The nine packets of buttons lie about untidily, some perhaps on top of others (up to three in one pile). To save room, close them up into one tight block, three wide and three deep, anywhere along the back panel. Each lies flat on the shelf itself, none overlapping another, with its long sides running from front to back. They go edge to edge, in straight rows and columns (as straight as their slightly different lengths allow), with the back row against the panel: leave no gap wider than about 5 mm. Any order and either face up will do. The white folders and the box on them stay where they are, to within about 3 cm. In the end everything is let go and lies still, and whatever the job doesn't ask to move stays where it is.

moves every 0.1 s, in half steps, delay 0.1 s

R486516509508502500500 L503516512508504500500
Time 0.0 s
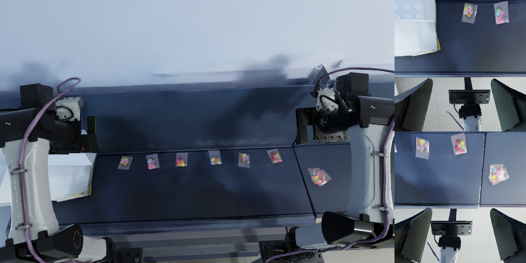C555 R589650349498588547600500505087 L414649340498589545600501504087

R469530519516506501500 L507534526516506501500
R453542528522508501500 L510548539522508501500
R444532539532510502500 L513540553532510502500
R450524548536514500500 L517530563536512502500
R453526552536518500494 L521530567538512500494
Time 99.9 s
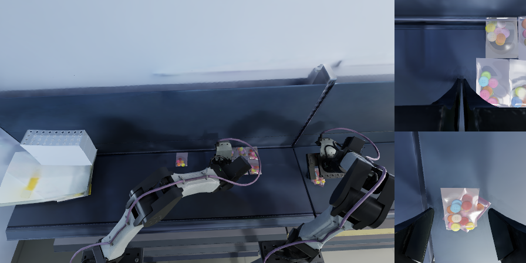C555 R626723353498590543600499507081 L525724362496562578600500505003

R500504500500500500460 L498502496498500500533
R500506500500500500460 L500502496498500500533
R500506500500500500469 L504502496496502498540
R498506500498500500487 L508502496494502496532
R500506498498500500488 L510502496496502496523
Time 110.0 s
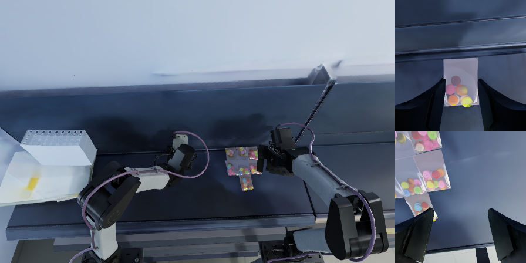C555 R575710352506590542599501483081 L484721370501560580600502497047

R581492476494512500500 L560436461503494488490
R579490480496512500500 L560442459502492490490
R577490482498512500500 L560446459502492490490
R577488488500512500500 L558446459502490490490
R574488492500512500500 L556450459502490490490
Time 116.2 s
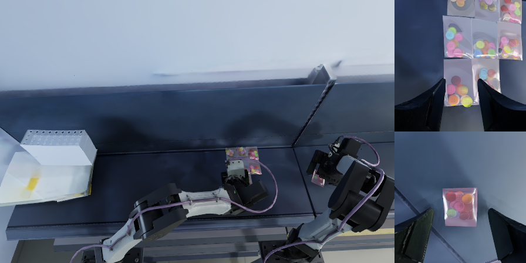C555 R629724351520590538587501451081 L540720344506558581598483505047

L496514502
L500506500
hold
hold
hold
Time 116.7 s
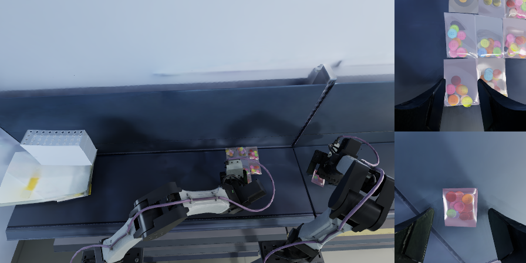C555 R629725351520590538588500452081 L539722344507560580599484504047

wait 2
L500486490
L499474480
L499474480
L497474484
L498478490
L500480496
L500484500
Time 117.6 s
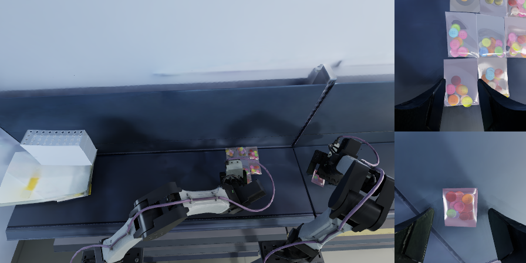C555 R629725351520591538588500453081 L538723344506560580599485504047

L500486500
L502490502
L502494504
L504494502
L504494502
L502494502
L502496502
L502496502
L502496502
L500496502
L500496502
L500496502
L500496502
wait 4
R500510500500500500460 L500496502
R500518500500500500460 L498496504
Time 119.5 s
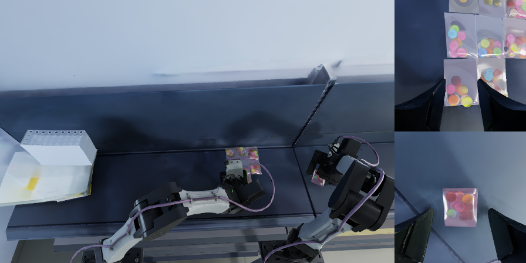C555 R629725351520590538588500453066 L539722344507560580599484504047

R500516500500500500469 L498496504
R498516498498500502489 L500496504
R498514498498500502489 L500502502500500500514
R498512498498500502490 L500506500500500500508
R496500496 L500506500500500500505
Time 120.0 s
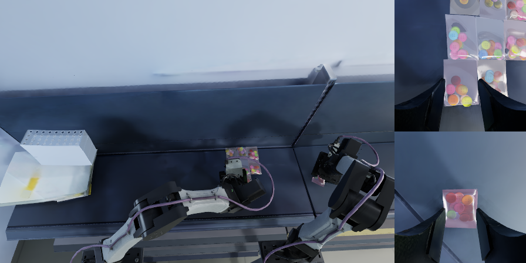C555 R630725351521590538588500453044 L539722345506560580599484504057

R496486496 L500506498
R496466496 L500506498500500500485
R496446496 L498506498500500502485
R474430493500490504490 L498506498500500502491
R452416490504482506490 L498506498
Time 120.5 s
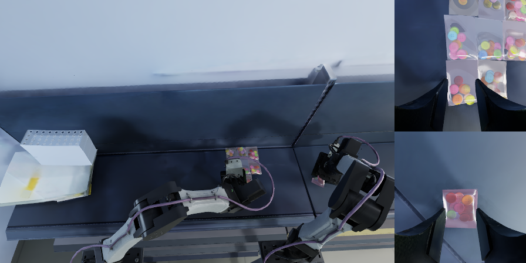C555 R629724350519591536588500453044 L539722345507559580599483504040

R454424494506482504490 L498506498
R436438491504478504490 L498506498
R421454486502474506490 L498506498
R411462480500474508490 L498506498
R403468471500474508490 L498506498500500502518
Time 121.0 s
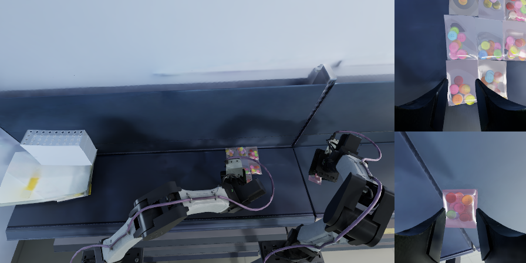C555 R618714349512590541593505464044 L539722345507559580599483504040

R401476467498474510490 L498506498500500500518
R404480465498476510490 L498502498500500500511
R404480465498476510490 L496498498
R404482465498478510490 L496490498
R407484467498480510490 L496484498
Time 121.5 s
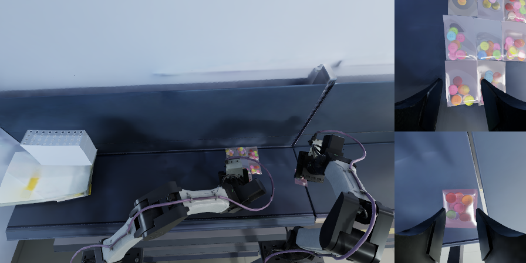C555 R600711345501591542598508481044 L539722345507559580598483504057

R405486467497482512490 L496470498
R405488467497482512490 L496454498
R407490467497484512490 L496442498
R407492469497484512490 L500426498
R407496471497484512490 L504410500
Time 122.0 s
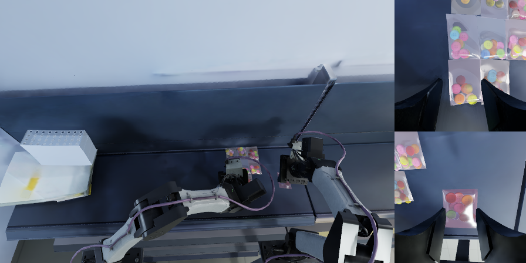C555 R584711342491590542599512496044 L538722345505560580599486504057

R411496472496486510490 L508396502502502492500
R419504482498494508490 L486384501492502494500
R424512492 L462376498480504497500
R450510500502506502490 L466388498480504497500
R477518519504510500490 L450406498478504499507
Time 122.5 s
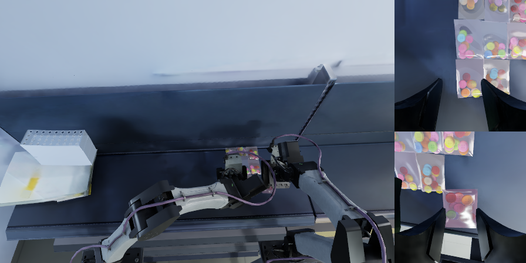C555 R565714337480591536598518509044 L533712345502565576599490506057

R500526536504512498490 L435430487474506501507
R504534542504510496490 L423444480472508503500
R506530540506508496490 L411454478470508505500
R506518538508508496490 L415460476470508505500
R506510534510508496490 L425466474472508505500
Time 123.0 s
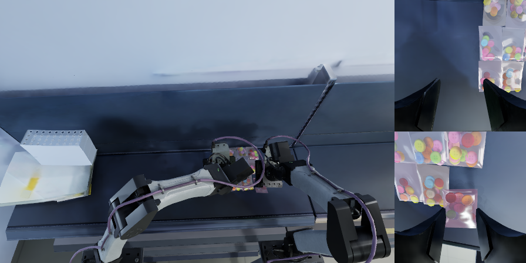C555 R564721342480592535598519506044 L519707346499575566600495508064

R507508530508508496490 L437470473474508503500
R507504524508508496490 L447472473476508501500
R509504518506506496490 L455470476480508501500
R509500516504506496490 L463468478482508499500
R509502512504506496490 L469468478484506499500
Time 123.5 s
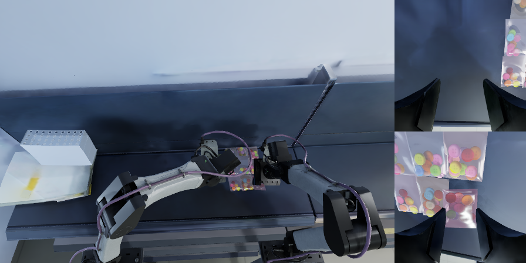C555 R563722344480591537598519507044 L511707345497582558600499507064

R509500512502506496490 L471468479484506497500
R509498512504506496490 L473468479486506497500
R511500513504506496490 L473466481486504497500
R511498515504506496490 L473464481488504495500
R511498513504506496490 L479466481490504496500
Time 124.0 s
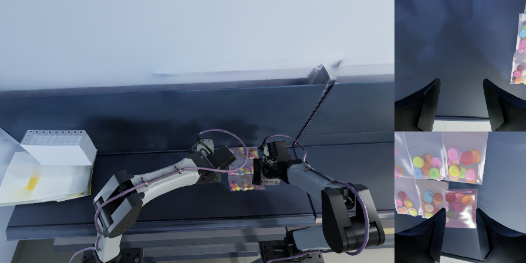C555 R563723345480591537598519506044 L507707344495585552600502507064

R510498508502506496490 L487464483492504494500
R510496508502506496490 L491464484494504494500
R510496508502506496490 L493464484494504494500
R510496508502506496490 L493464486496504494500
R510496508502506496490 L493464486496504494500
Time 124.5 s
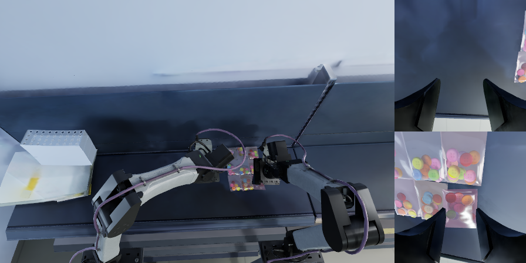C555 R563724345480591537598519506044 L505707343495587550600503506064

R508496508502506496490 L494468490498504494500
R506496506 L496480492
R504496506 L498496496
R502494506 L498506496
R500494506 L498508498
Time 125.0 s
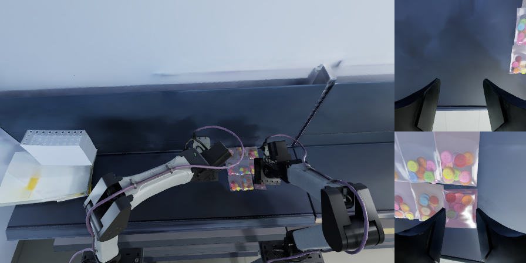C555 R565724346483591538598517504044 L505702342499587549600499504064

R498494504 L500508500
R498494504 L500506502
R498494504 L502504502
R498494504 L502504502
R498496502 L502504502
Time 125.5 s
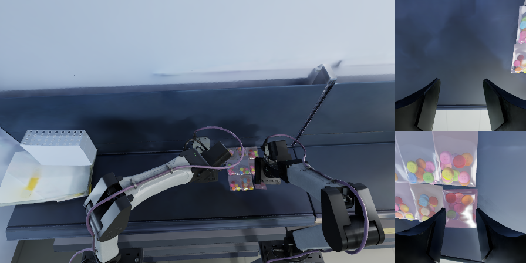C555 R565724346483591539599517503044 L504702342498587549600500504064

L502504502
L500504502
L500504502
hold
L500504500
hold
L500504500
R498504498500498502514
R498510498500498502509
R498510498500498502506
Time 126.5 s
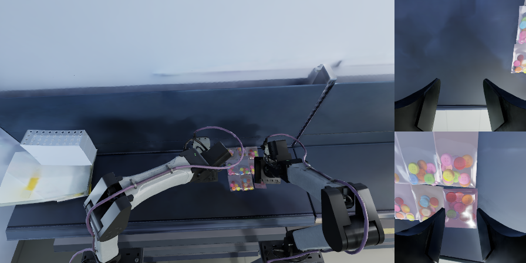C555 R565723347483591539599517503050 L504702342498587549600500504064

R498510498
R498510498500498500485
R498510498500498500485
R498510498500498500491
R498510498
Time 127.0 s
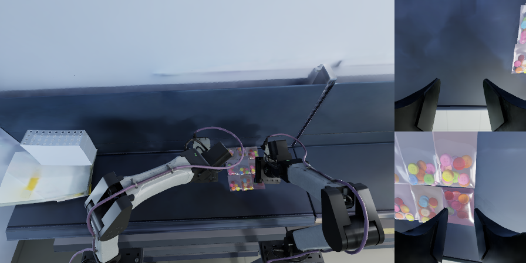C555 R565723347483590539599517503039 L504703342498587548600500504064

R498510496
R500510494
R500508492
R500506492
R500504494
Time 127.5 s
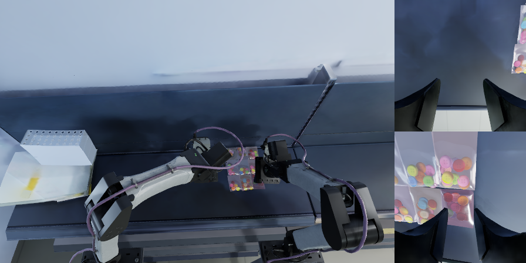C555 R565724347483590540599517503039 L504703342498587548600500504064

R500502496
R500502496498498500518
R500502496498498500518
R502504496498500498512
R512508497498502494500
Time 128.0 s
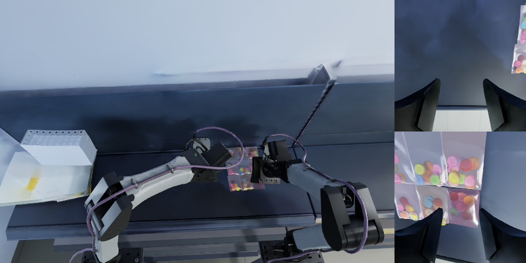C555 R563723347479590539598520505055 L504703342498587548600500504064

R512508497498502492500
R512508497498502492500
R512496497498502492500
R514486497498504492500
R514464497498504492500
R514444497498504492500
R521422523517506489483
R525404555537508488483
R532416580545508486472
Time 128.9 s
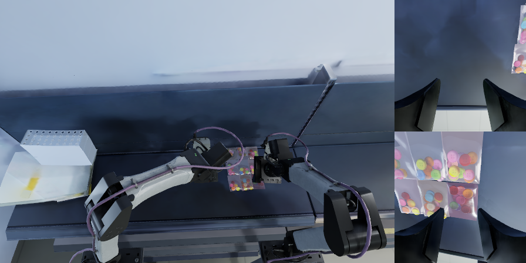C555 R564719347481590540598519504045 L504703342498587548600500504064

R535430596545508484482
R537442608545508484489
R538450622549506484485
R538458628551506484485
R538462628551506486492
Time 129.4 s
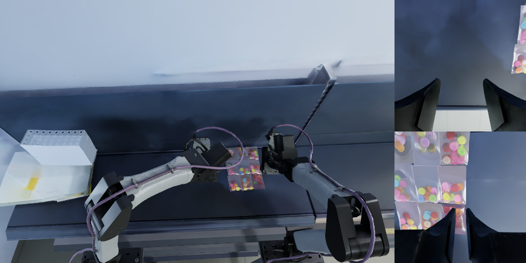C555 R569714359488581557599512505010 L504703342498587549600500504064

R534474624557504485500
R530486614561504485500
R526490589553504487500
R519496567541506490500
R515488561532506492500
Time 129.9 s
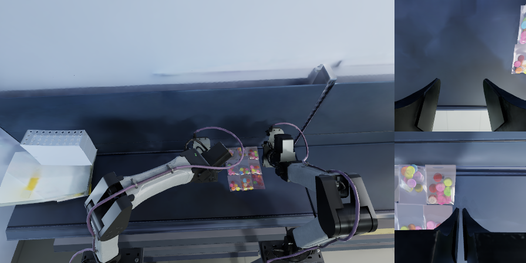C555 R572719373492568573600505507005 L504703342498587549600500504064

R511488553526506493500
R510494541520506495500
R511496531516504495500
R511496527514504495500
R509492524512504495500
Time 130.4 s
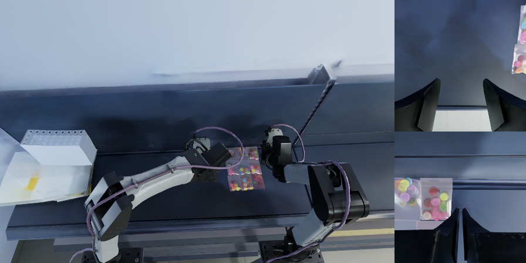C555 R573722377493562578600504506005 L504703342498587549600500504064

R507494524512504497500
R509496524510506496500
R509494520510506496500
R509496516506506496500
R509500512504506496500
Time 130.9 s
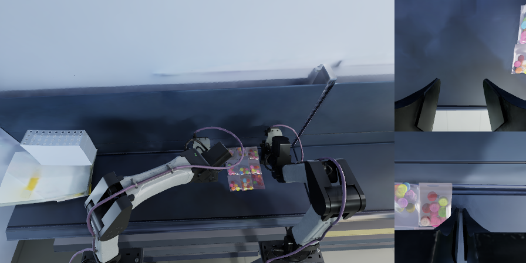C555 R572723379493559580600503507005 L504703342498587549600500504064

R511500511504506496500
R512500509504506496500
R512500507502506496500
R510500506502506496500
R510500506502506496500
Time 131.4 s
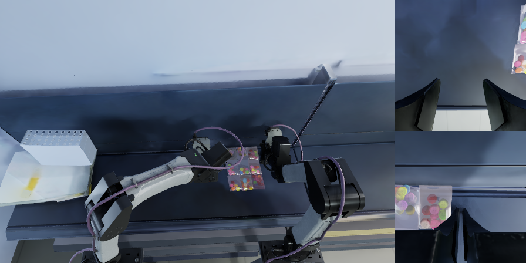C555 R572723380493558581600503507005 L504703342498587549600500504064

R512500507502506496500
R510500504500506496500
R508500502
R506500502
hold
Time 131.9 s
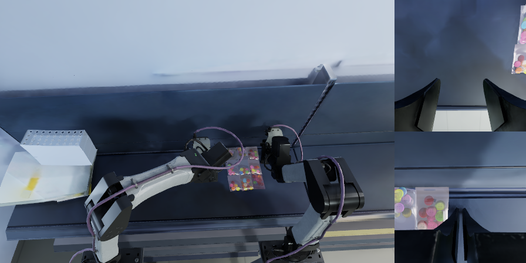C555 R574723381496557582600502504005 L504703342498587549600500504064

hold
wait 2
R500504502500500500508
R500508502500500500507
R498508500500498500538
R498508498498498500534
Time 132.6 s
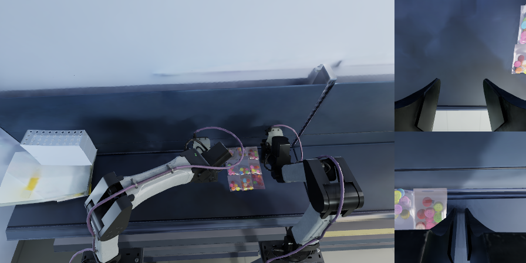C555 R574723381496557582600501503018 L504703342498587549600500504064

R498508496498498500520
R498508496
R498508494
R498508494
R498508496
R498508496
R498508494
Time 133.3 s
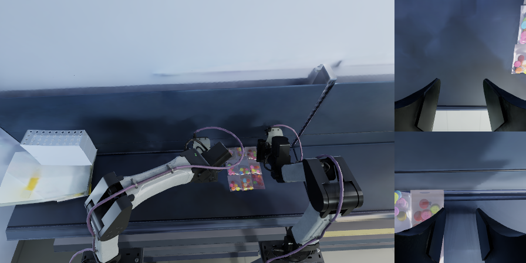C555 R574723382496556583600501504045 L504703342498587549600500504064

R498508494
R498508494496500502486
R498508494496500502486
R496508494496498502491
R496508494
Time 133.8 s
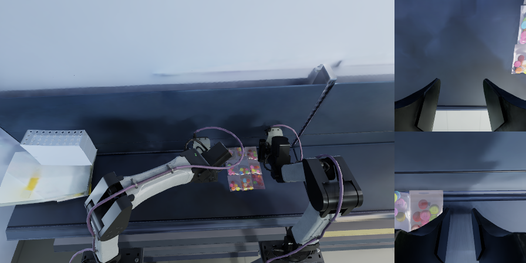C555 R574723382497556583600500504032 L504703342498587549600500504064

R496508494
R496506494
R498496492
R500486490
R503464484
R505442476
R490422457486498501512
R474402449478500501512
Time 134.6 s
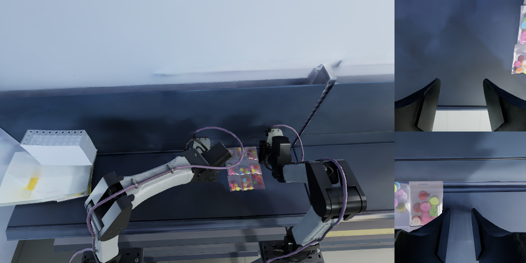C555 R575723377497563578600500504033 L504703342498587549600500504064

R462392450480500501521
R452396452482500501513
R459416438480504499508
R465428432478508499513
R469424438482510499513
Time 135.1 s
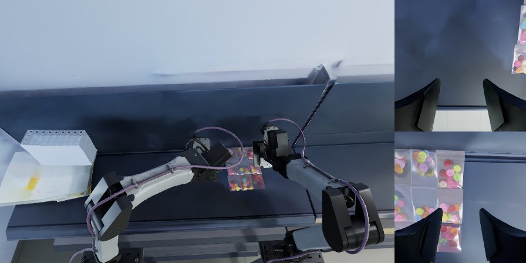C555 R566712362494580560600501508060 L504703342498587549600500504064

R472422453488510499508
R478424465494510500500
R481432475498510500500
R485436483502510500500
R486438491506508500500
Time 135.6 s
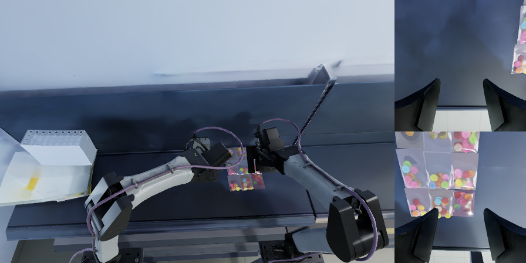C555 R561707352496589545600500507068 L504703342498587549600500504064

R488440501508508502500
R488442505512506503500
R488444509512506503500
R486446509512504503500
R483446511512504503500
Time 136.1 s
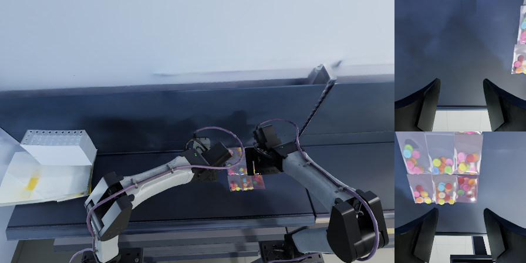C555 R560704347498593538600500506068 L504703342498587549600500504064

R485452515514504503500
R489458517516504503500
R493462522518506503500
R493462526518506505500
R491462528520504505500
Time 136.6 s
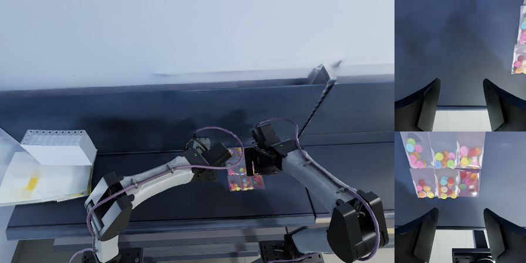C555 R559703345498594535600500506068 L504703342498587549600500504064

R491462530520504505500
R493464528520502503500
R493470524518502503500
R495476518514502503500
R495486514510502502500
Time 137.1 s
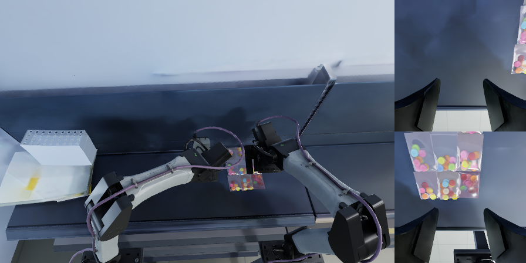C555 R558699347499592540600500504068 L504703342498587549600500504064

R497494512506500502500
R498498508
R498500504
hold
hold
